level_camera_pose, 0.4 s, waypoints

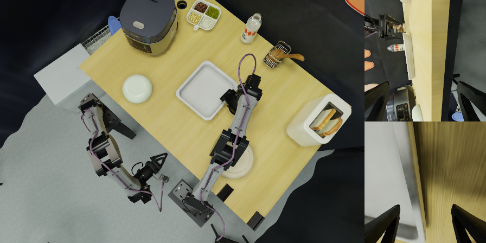R 218 1022 301, -24 96 13, 68 26 -69, 65. L -88 1049 50, 70 26 66, -20 97 -17, 81. Camera 1072, 0 98 21, 100 0 0
R555756325476596513568526431065 L478762263570526566480597483081

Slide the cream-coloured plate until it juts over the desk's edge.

R560736316482596521557528422065 L478762263570526566480597483080
